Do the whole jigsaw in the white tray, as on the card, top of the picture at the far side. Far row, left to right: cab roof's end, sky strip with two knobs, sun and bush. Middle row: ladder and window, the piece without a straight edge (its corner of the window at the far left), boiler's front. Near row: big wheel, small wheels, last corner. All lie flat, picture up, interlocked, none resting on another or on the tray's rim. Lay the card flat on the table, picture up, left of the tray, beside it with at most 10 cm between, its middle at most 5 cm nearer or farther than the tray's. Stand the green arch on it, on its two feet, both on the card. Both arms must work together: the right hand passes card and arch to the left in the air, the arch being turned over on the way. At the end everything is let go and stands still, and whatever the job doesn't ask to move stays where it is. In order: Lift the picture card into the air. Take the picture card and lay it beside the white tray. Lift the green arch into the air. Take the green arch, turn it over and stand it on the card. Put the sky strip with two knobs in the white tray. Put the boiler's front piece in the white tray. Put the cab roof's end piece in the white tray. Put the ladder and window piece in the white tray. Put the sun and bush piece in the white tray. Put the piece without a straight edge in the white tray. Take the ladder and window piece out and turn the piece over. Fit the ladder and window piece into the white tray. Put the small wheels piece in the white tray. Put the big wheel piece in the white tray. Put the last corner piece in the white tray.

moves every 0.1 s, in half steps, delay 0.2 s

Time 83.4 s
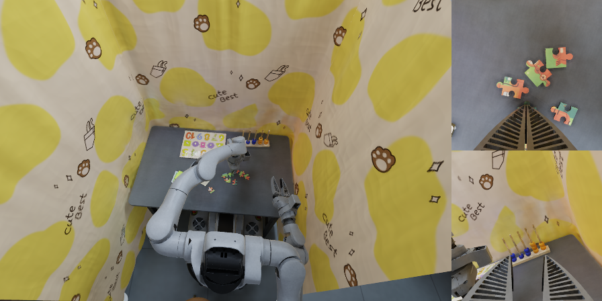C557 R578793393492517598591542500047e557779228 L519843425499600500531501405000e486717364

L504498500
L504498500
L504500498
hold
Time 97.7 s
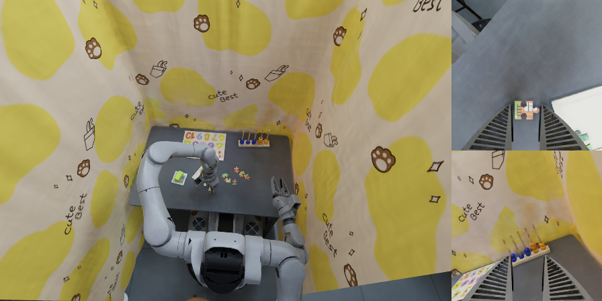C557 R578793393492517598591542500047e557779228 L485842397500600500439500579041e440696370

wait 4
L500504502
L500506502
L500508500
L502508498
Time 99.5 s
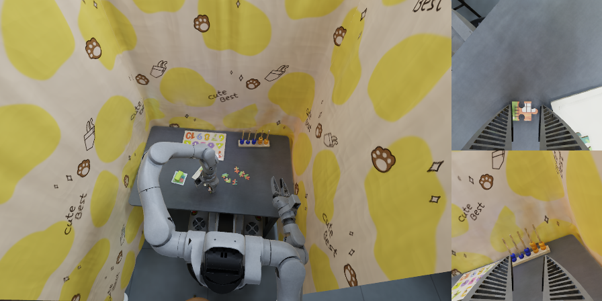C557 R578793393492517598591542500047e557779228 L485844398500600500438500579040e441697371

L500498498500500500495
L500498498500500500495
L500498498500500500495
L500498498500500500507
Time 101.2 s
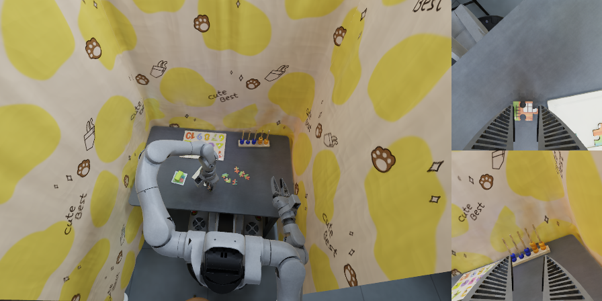C557 R578793393492517598591542500047e557779228 L484838398500600500428500569035e439693369

L495498518500456500500
L494498521500450498500
L492496523502446498500e470510498
L490496521502442500500e466512497
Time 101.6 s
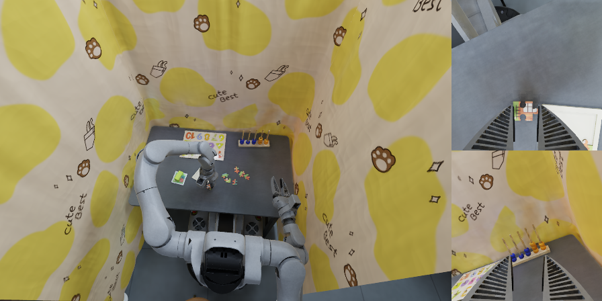C557 R578793393492517598591542500047e557779228 L482837401500600500411500545035e437693369

L491502515500438500500
L491502517500436498500
L487502519500434498500
L485502519500430500500
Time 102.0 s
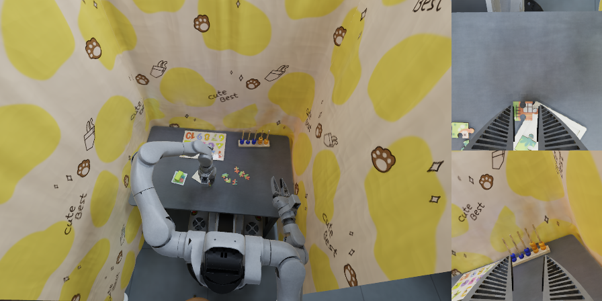C557 R578793393492517598591542500047e557779228 L480837404500600501400500509035e432694368

L487502519500428500500
L487502519500428500500e474522498
L485502519500428500500e474524500
L483508513498426500500
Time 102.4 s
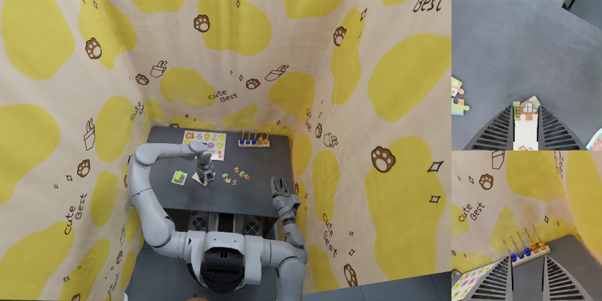C557 R578793393492517598591542500047e557779228 L478836409500600501411501454035e428696368

L485506517498426500500
L485504519500426500500
L483504519500426500500
L481504519498426500500e490532505
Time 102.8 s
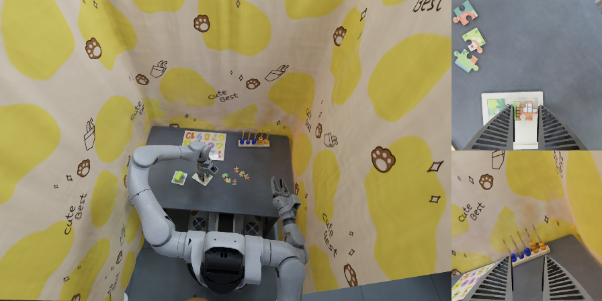C557 R578793393492517598591542500047e557779228 L475836413500600501447501415035e425699368

L481506517498428500500e490540507
L479514510498430500500
L481512509498434502500
L481510509498436502500
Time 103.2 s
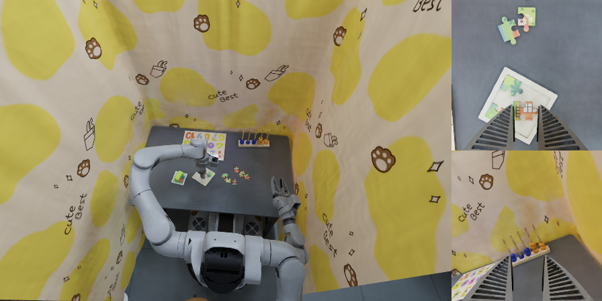C557 R578793393492517598591542500047e557779228 L473835417501600501490501400035e424704368

L484510507498440500500
L482514503496442500500
L482516501494446500500e521510508
L486514501496452502500
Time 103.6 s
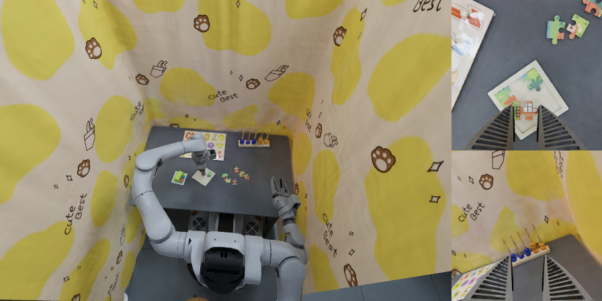C557 R578793393492517598591542500047e557779228 L471835422501600502541502409035e424711370

L494496523502456502500
L494496521502460500500
L493504515500466500500
L495512508498472500500
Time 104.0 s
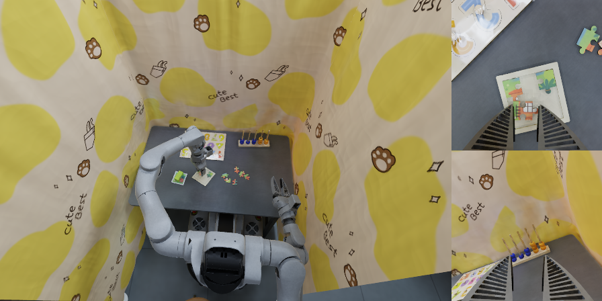C557 R578793393492517598591542500047e557779228 L468837423500600500570500428035e428713371

L498514504500480500500e518490505
L502514504500486500500e518484503
L509498519504492498500
L509502511
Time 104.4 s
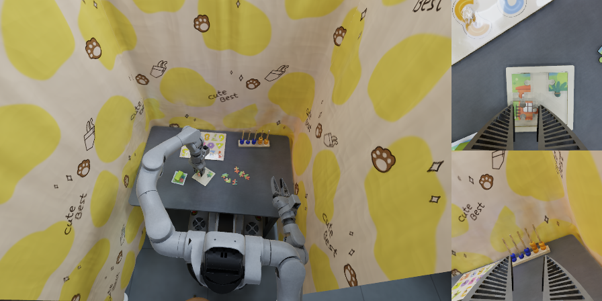C557 R578793393492517598591542500047e557779228 L466840423499600498582500442035e430713372

L504506504
L504506502e518480503
L504504502e518478503
L517486517
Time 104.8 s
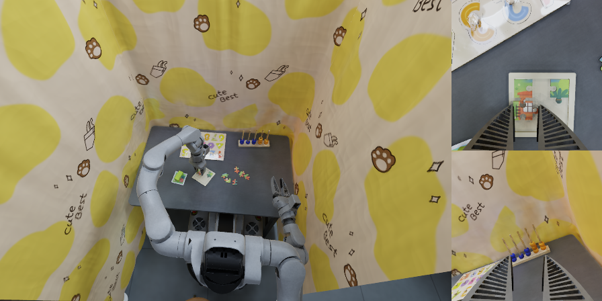C557 R578793393492517598591542500047e557779228 L466842424499600499583500444035e431712372

L513494507
L506498504
hold
hold
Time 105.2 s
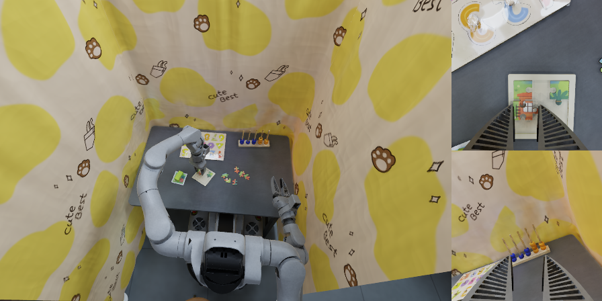C557 R578793393492517598591542500047e557779228 L467841425500600500583500444035e433710372

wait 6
L500502500
hold
L500506500
L500508500e518488501
L500508500e520484502
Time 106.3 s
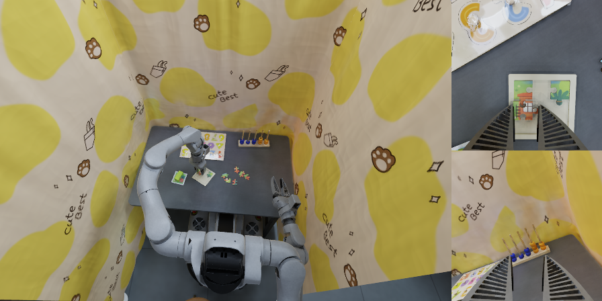C557 R578793393492517598591542500047e557779228 L467841425500600500583500444035e433710372

L509494509
L506496504
hold
hold
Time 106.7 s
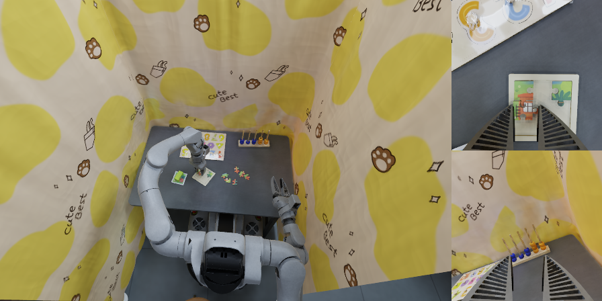C557 R578793393492517598591542500047e557779228 L467842425500600500583500444035e436708372

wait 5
L500500498500500500514
L500500498500500500506
hold
hold
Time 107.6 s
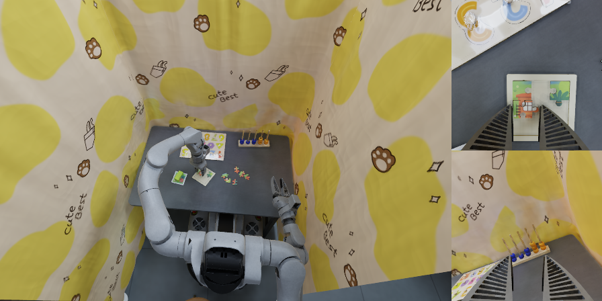C557 R578793393492517598591542500047e557779228 L467842425500600500583500444040e436708372

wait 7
L500496500
L500494500
L500490500500502502473
L500490498500504502473e512480499
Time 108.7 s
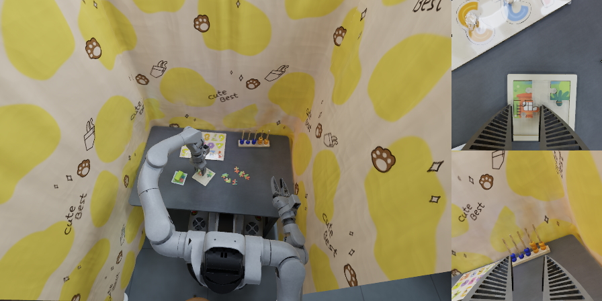C557 R578793393492517598591542500047e557779228 L467842425500600500583500444041e436708372

L502494496500524500490e514478499
L512492503502540498500
L512494499500558500500
L512498495500572500500
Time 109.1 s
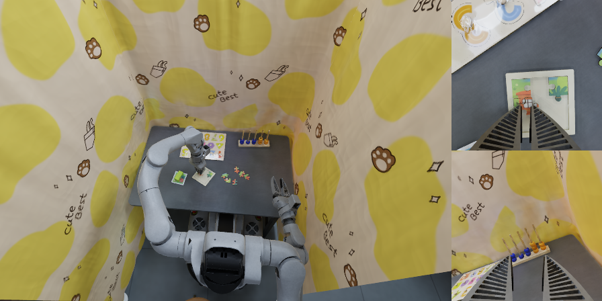C557 R578793393492517598591542500047e557779228 L467841424500600500576500436012e437705372

L517496493500582500500
L520494495500590500500
L522492496502592500500
L522492496502592498500e487484493
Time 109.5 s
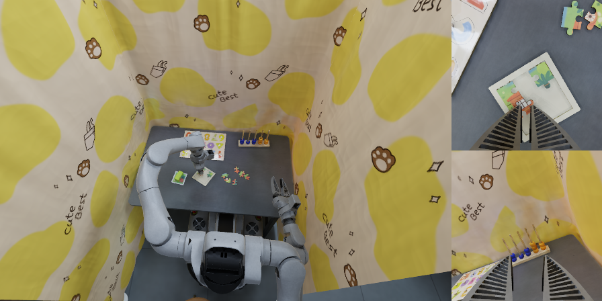C557 R578793393492517598591542500047e557779228 L467841423499600499541500409012e438701371

L520494495500584498500e484494495
L511498491498576500500
L510498493500560500500
L510498497500548500500
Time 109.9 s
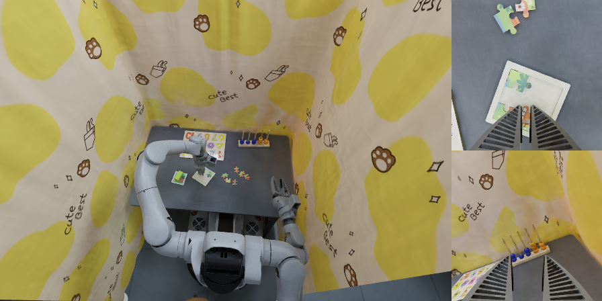C557 R578793393492517598591542500047e557779228 L470840423500600501477500403012e437697370

L504500500500528500500
L500500502500512500500
L496504502
L496508502
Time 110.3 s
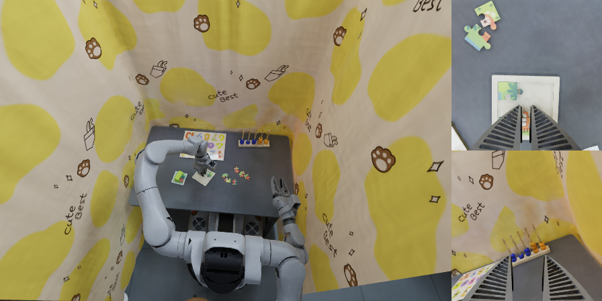C557 R578793393492517598591542500047e557779228 L472841421500600500446500416012e437697370

L496510502
L496514502
L498514502
L498514502
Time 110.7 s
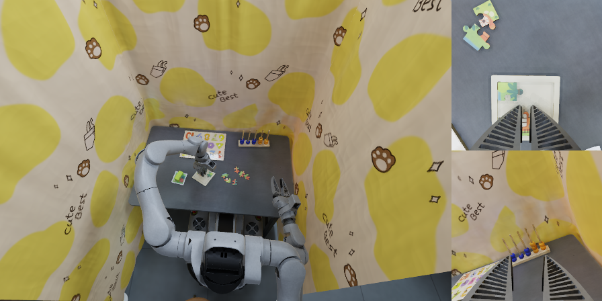C557 R578793393492517598591542500047e557779228 L472841422501600500445500417012e437697370

L498510502
L496506502
L496502502
L494502504
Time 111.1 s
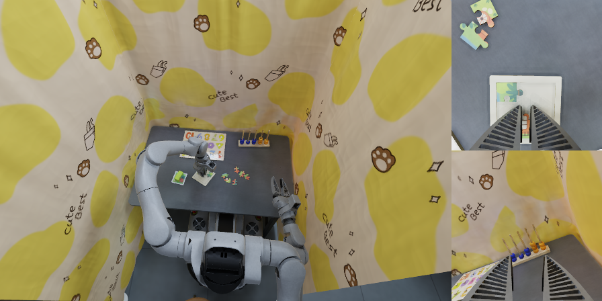C557 R578793393492517598591542500047e557779228 L472843422500600500445500417012e437699371

L492502505
L492502505
L492502505
L492502505
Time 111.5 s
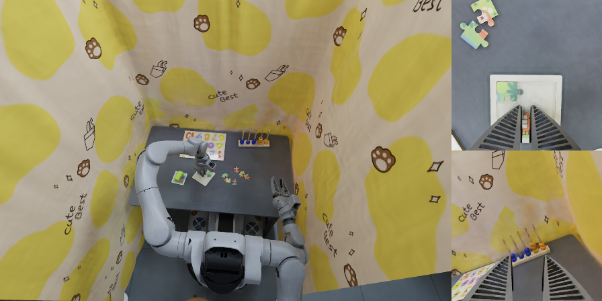C557 R578793393492517598591542500047e557779228 L472843422501600500444500417012e437699371

L492504501
L494504500
L496500500
L498496500
